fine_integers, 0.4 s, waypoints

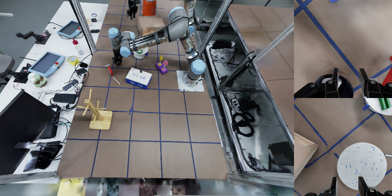R 601 -217 261, -1 0 -100, 63 78 -1, 36. L 704 247 97, 0 0 -100, 60 80 0, 36. Camera 467 1124 1014, -4 -47 -88, -100 -2 5
60135,-21654,26122,-10415,-29597,75,3642,70376,24665,9655,-9843,-29809,13,3631

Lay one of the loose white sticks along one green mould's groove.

60153,-21652,26149,-10432,-29589,76,3571,75312,37957,6394,-12415,-28851,14,3641
